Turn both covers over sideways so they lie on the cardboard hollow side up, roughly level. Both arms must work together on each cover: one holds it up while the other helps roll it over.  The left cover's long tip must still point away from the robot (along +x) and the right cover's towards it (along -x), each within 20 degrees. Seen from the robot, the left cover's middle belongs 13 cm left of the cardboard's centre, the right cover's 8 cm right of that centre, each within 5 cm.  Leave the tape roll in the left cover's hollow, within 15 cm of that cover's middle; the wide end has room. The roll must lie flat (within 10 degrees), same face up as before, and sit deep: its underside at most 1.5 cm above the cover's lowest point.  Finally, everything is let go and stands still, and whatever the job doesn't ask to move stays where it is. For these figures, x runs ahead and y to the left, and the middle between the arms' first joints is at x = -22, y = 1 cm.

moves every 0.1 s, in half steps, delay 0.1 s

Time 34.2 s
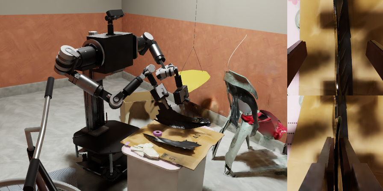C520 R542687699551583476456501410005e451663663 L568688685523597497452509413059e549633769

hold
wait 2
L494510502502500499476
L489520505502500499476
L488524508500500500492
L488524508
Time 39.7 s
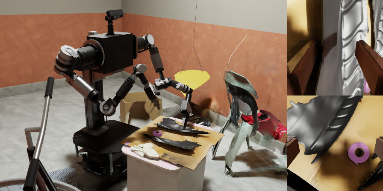C520 R524679684548587492499491400074e444666643 L568714682479560423465421449038e549675817

R493500493501496502500e489510502 L506500520
R494500494501496502500 L505502518
R496492493500494500500 L504492514
R494486494501494502500 L504480514
R494482494501494502500 L504476514
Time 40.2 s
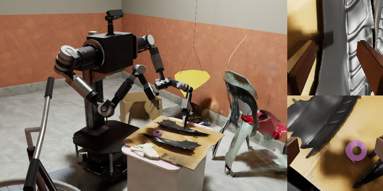C520 R522678683547588495504492400074e442667641 L569713687478560423465422449040e550676822

R496482493500494500500 L504476514
R494482492500496500500 L504478514
R496486493503496501500e499502506 L504484509
R499494498e497506509 L502494503
hold
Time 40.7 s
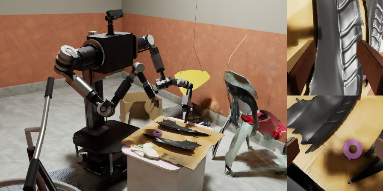C520 R521674681547588498509493401074e443666640 L570708690479560423465422449040e552676824

hold
hold
R501506497498498501500e499502498
R501520490498490504500e491506494
R501538480498482508500e483510485
R500554471499476513500e475514480
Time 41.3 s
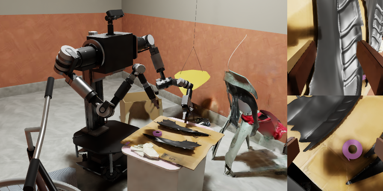C520 R521677680545589500515493401074e441668639 L570708690479560423465422449040e552676824

R499564465497470514500e470516477
R496572462499468513500e464518474
R493574457503468512500e461520473
R490572456504468509500e459518474
R488566460504472507500e461516478
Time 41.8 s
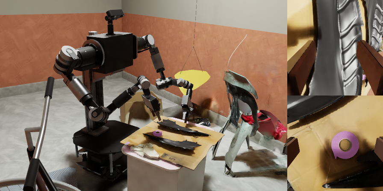C520 R520697669532594514548496413074e432672632 L570708690479560423465422449040e552676824

R489556464505478504500e468514480
R491542472504484502500e476510485
R492524484502490503500e487504492
R496508493e496502498
hold
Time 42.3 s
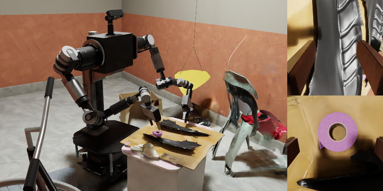C520 R518706663527594520560500420074e426675629 L570708690479560423465422449040e552676825

hold
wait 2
R504512502 L504492509
R508524504 L507484517
R506526506 L506484520
R506526506 L507484522
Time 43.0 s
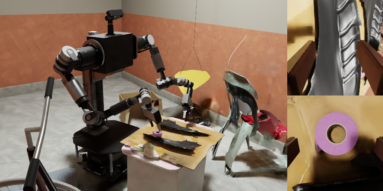C520 R519710663527594520560500420074e425675630 L571705693479560423465422449040e553676826

R508526504 L507484522
R505516504 L504490514
R503516505 L503490512
R506522506 L505486518
R505518504 L505490516
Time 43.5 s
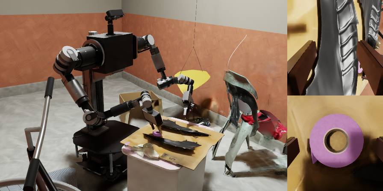C520 R521715664527594520560500420074e425677631 L572702697479560423465422449040e554676830

R504514502 L504492509
R502512503 L504492509
R501506502500500500473 L502496506
R500502500500500500473
R500500500500500500490
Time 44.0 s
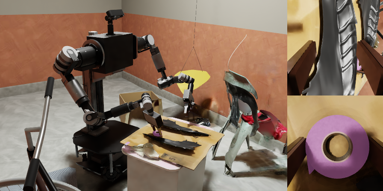C520 R522718665527594520560500420057e425677632 L573700700479560423465422449040e556675833

R500500500500500500491
R500500500500500500491
R501488502 L503492508
R501476502 L507486517
R503472501 L507484522
R503472501 L507484522
R503474501 L508484519
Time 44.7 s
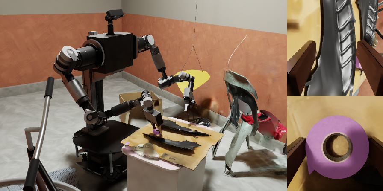C520 R522714665527594520560500420057e426676632 L574697704479560423465422449040e557675835

R503474501 L507484517
R503472501 L508484519
R504472502 L507484522
R504472502 L506484520
R503472501 L507486517
